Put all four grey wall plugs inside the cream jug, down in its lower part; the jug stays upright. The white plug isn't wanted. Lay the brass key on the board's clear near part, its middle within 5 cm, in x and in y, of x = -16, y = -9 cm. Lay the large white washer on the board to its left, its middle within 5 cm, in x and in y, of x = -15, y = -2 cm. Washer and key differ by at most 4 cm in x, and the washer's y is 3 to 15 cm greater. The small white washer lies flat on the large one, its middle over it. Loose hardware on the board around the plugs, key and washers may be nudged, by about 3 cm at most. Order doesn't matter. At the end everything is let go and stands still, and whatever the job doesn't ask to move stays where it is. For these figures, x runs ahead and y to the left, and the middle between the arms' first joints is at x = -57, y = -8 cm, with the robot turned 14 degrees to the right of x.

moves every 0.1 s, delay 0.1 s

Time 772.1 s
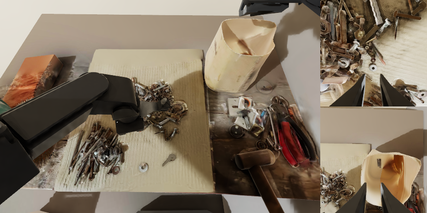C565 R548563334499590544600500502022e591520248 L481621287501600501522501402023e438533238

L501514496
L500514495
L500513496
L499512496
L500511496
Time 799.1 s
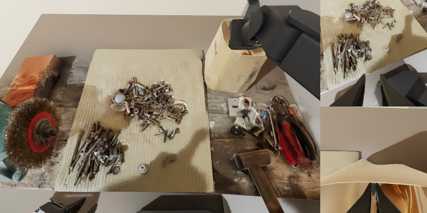C565 R557595345499583556600499502006e581531248 L467594238528572564592500460024e390531182

R500516498501500501500
R501515499e497511498
R502514497500500500500
R502511497
R500508497
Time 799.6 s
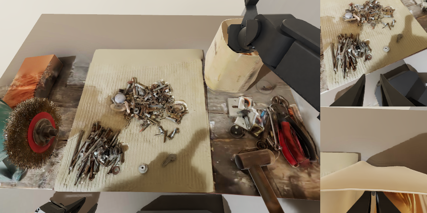C565 R557598346499581559600499503006e580533248 L467594238528572564592500460024e390531182

R499506497
R500506497
R499506498
R500506498
R500504498
R500502499
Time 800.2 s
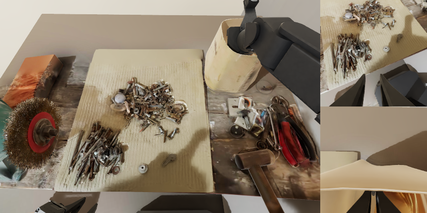C565 R557599345499581558600499502006e580534248 L467594238528572564592500460024e390531182

hold
hold
hold
R500498500500500500517
R500498500500500500517
R500496500500500500512
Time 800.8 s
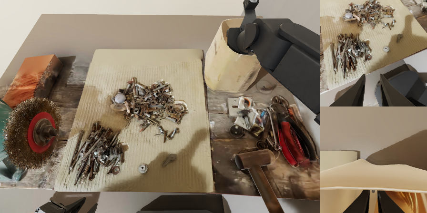C565 R557600345499581558600499502016e579534248 L467594238528572564592500460024e390531182

R500493500
R498489503
R500485506499500500500
R502481507498501500500
R502474508498502499500
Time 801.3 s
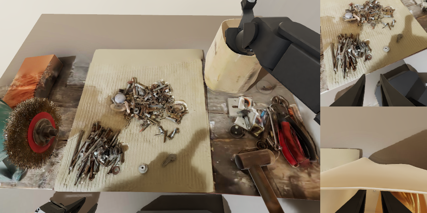C565 R556599344499583556600500503023e579533248 L467594238528572564592500460024e390531182

R499471505497501500500
R501472502495501500500
R504470499493501500500
R504467498493501499500
R503459496492500499500
